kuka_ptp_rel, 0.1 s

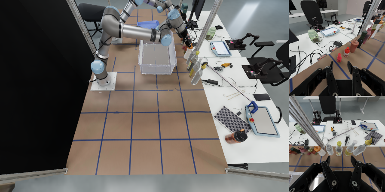R joints 92 -63 73 -140 -91 1, 823 -212 332, 64 0 -77, 1 -100 0, 75. L joints -60 -140 -68 -40 45 60, 884 504 131, 59 -49 -64, -64 -77 0, 52. Camera 436 -1116 995, -1 49 -87, 100 0 -1

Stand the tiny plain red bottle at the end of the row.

R: GRIP(75.3)
L: PTP_REL {A1 0.04, A2 0.07, A3 0.05, A4 -0.16, A5 -0.01, A6 0.05}
L: GRIP(52.0)
